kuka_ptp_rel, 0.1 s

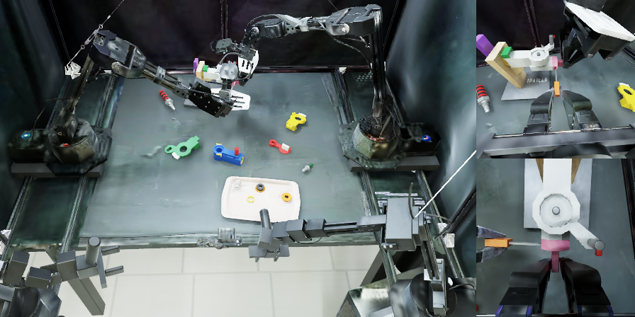R joints -35 19 4 9 53 -28, 251 -59 101, 4 26 -97, 99 -17 -1, 8. L joints 0 32 4 71 65 -118, 174 -15 99, 85 -17 -50, -21 -98 -2, 9. Camera -883 -16 1017, 65 -2 -76, -2 -100 0

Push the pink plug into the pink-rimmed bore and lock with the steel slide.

R: PTP_REL {A1 -0.02, A2 -0.06, A3 0.09, A4 0.03, A5 -0.03, A6 -0.04}
R: GRIP(0.0)
L: PTP_REL {A1 0.15, A2 0.08, A3 -0.13, A4 0.06, A5 -0.09, A6 0.09}
L: GRIP(0.0)
